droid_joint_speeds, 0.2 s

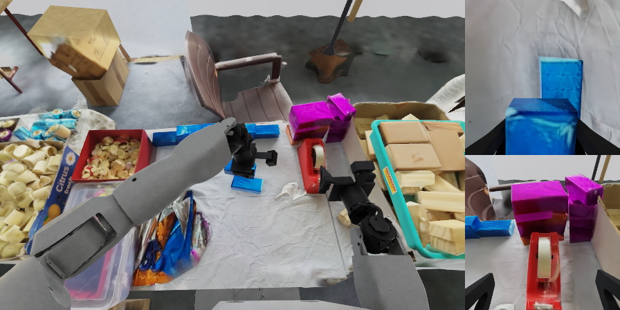R joints 30 -4 -3 125 -4 -25 1, 451 -242 203, 94 2 -35, 2 -100 0, 89. L joints 34 29 -59 -90 -27 35 75, 508 7 89, -5 -25 -97, -98 20 0, 51. Torso joints -241. Base. Head 0 60. Camera 161 61 802, 49 0 -87, -1 -100 -1

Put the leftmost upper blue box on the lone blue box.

[0.00, 0.00, 0.00, 0.00, 0.00, 0.00, 0.00, 0.01, -0.12, -0.06, -0.07, -0.08, -0.05, 0.11, -0.07, 0.57, 0.000, 0.000, 0.000, 0.00, 0.00, 0.00]
